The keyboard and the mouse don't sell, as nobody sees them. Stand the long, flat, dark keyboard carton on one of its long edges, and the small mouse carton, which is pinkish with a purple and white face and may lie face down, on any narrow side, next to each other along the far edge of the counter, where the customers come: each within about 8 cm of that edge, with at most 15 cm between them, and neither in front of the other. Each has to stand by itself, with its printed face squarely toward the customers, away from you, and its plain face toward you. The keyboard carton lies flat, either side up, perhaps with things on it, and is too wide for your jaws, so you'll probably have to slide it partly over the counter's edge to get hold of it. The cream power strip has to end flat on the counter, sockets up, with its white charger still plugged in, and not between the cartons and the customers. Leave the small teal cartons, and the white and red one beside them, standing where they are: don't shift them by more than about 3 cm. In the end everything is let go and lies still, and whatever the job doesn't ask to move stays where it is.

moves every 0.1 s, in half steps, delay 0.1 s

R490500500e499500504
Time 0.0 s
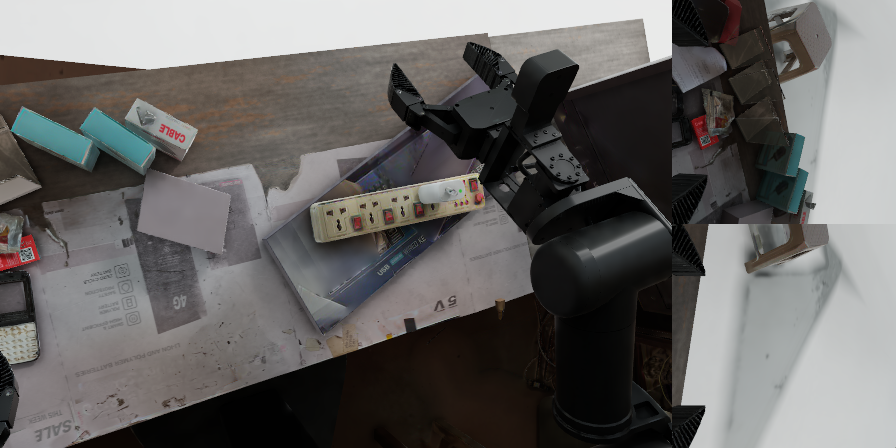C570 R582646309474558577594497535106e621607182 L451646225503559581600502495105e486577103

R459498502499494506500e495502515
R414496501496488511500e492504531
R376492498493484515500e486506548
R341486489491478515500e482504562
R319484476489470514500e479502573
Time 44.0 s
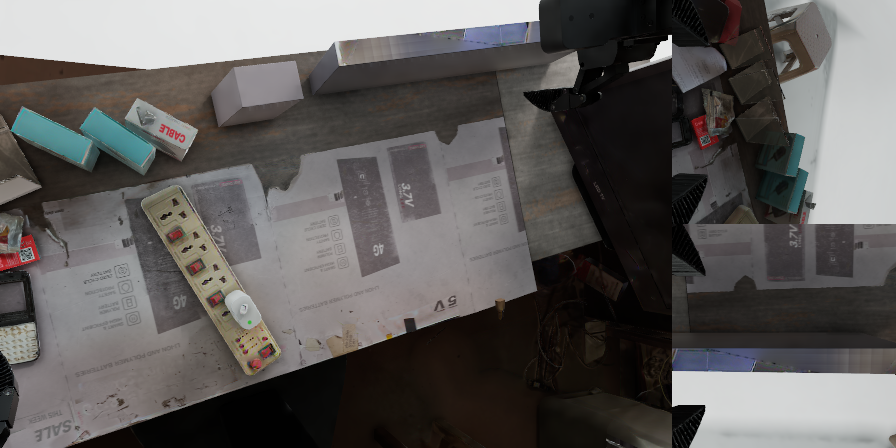C570 R606629305496599517478483596106e661561231 L451646225503559581600502495105e486577103

R500494478506500501500
R500496482
R500498482504500501500
R499496484505500503500
R500498482504500503500
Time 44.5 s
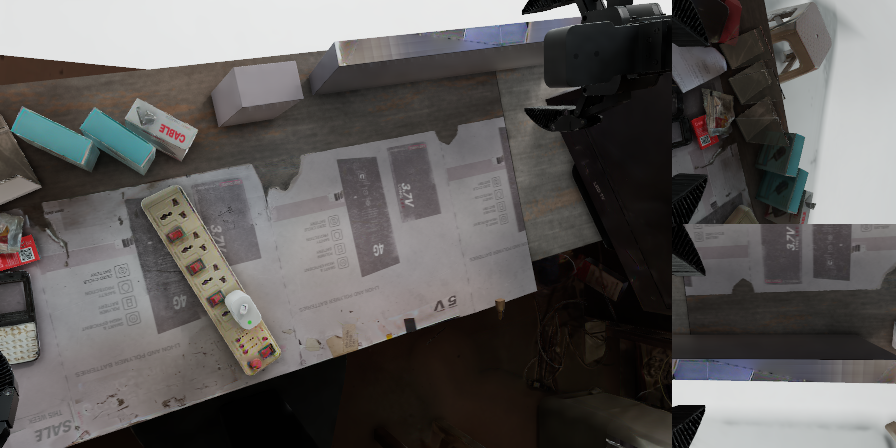C570 R606628300494597522478478595106e665559227 L451646225503559581600502495105e486577103

R503496484504500501500
R500500488
R501500494
hold
hold
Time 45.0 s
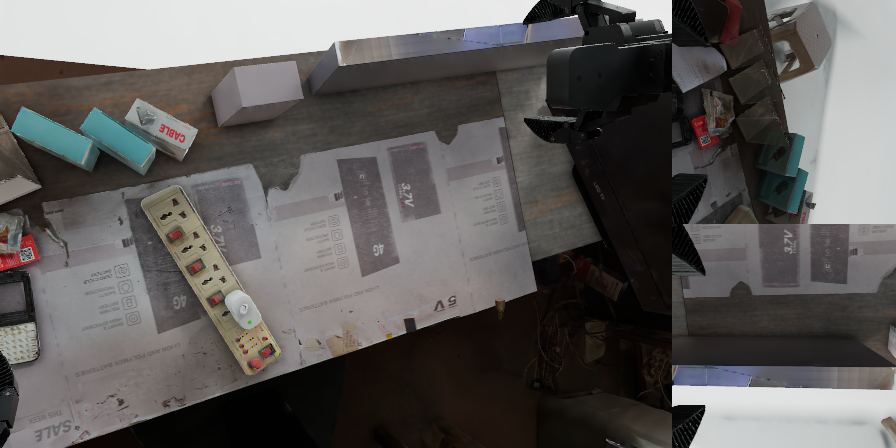C570 R606628299494597523478476595106e667557225 L451646225503559581600502495105e486577103

hold
hold
hold
hold
hold
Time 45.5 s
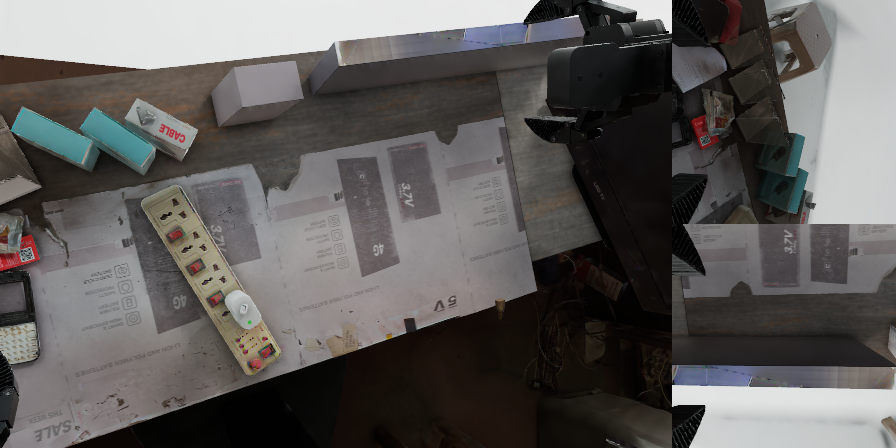C570 R606627299494597523479476595106e667557225 L451646225503559581600502495105e486577103

hold
hold
hold
hold
hold
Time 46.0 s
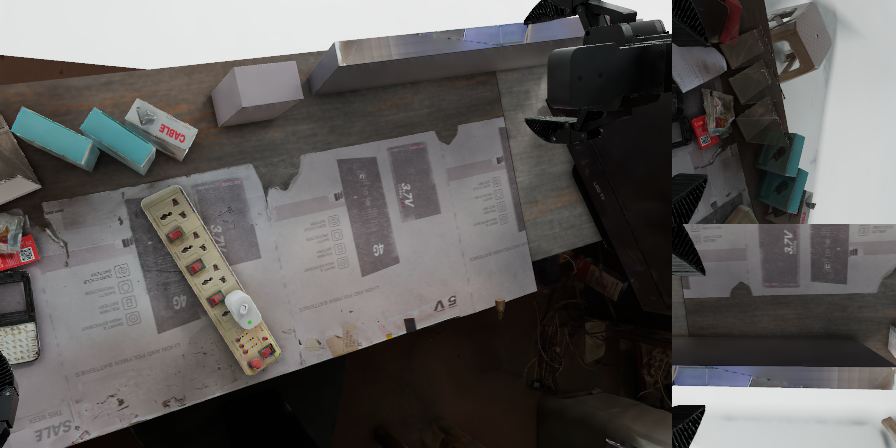C570 R606627299494597523479476595106e667557224 L451646225503559581600502495105e486577103

done
